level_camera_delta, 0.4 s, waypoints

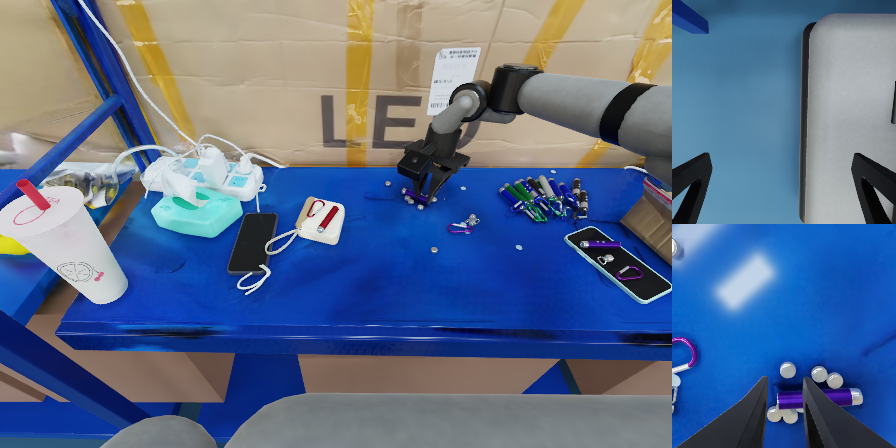R 167 424 495, -12 98 -17, -76 1 65, 22. L -228 834 11, 1 96 28, 100 -1 -1, 89. Base. Camera 459, -1 71 70, 100 1 0

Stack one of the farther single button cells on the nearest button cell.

R500522500500500500500 L500500500500500500499 B500500500
